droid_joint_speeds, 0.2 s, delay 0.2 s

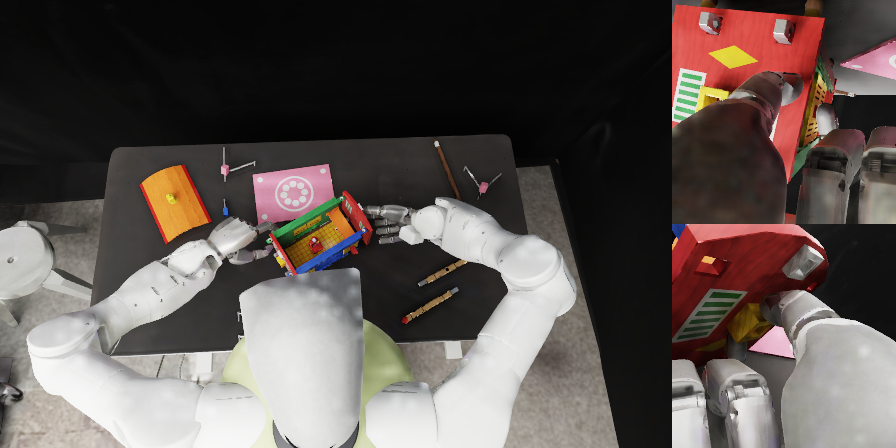R joints 92 -39 -45 75 42 18 -19, 476 -114 98, 8 100 -1, 1 1 100, 22, tips -40 -78 198, -37 -107 197, -20 -74 103, 1 -77 96, 20 -84 87. L joints 59 -59 -6 91 -98 -28 16, 418 119 78, 13 -67 -73, 89 -24 38, 20, tips -43 79 197, -42 107 197, -20 74 102, 0 76 96, 18 82 86. Camera 58 -20 1217, 33 -2 -94, -3 -100 1

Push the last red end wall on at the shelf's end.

[0.01, 0.00, 0.00, 0.03, 0.00, -0.02, 0.02, 1.00, 0.000, 0.000, 0.000, 0.000, 0.000, 0.000, 0.000, 0.000, 0.000, 0.000, 0.000, 0.000, 0.000, 0.000, 0.000, 0.00, 0.00, 0.00, 0.00, 0.00, 0.00, 0.00, 0.79, 0.000, 0.000, 0.000, 0.000, 0.000, 0.000, 0.000, 0.000, 0.000, 0.000, 0.000, 0.000, 0.000, 0.000, 0.000]
